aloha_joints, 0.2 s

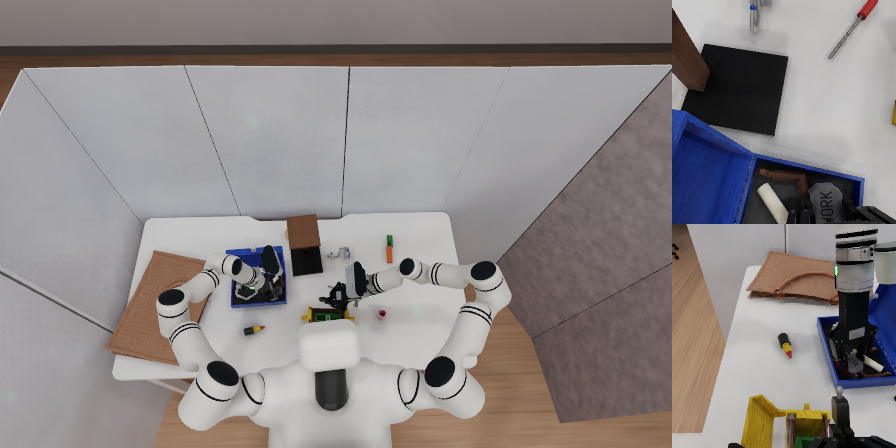R joints 64 72 11 85 -25 25 -90, 300 2 166, 0 70 -71, 100 0 0, 4. L joints -50 -83 -33 -58 82 -48 53, 381 186 42, 10 -29 -95, -95 -32 0, 30. Camera -106 12 1395, 49 -3 -87, -3 -100 2
[-0.874, -1.443, -0.580, -1.004, 1.427, -0.832, 0.918, 0.48, 1.109, 1.259, 0.193, 1.480, -0.437, 0.438, -1.566, 0.06]

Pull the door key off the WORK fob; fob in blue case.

[-0.874, -1.443, -0.580, -1.004, 1.427, -0.832, 0.918, 0.73, 1.109, 1.259, 0.193, 1.480, -0.437, 0.438, -1.566, 0.00]
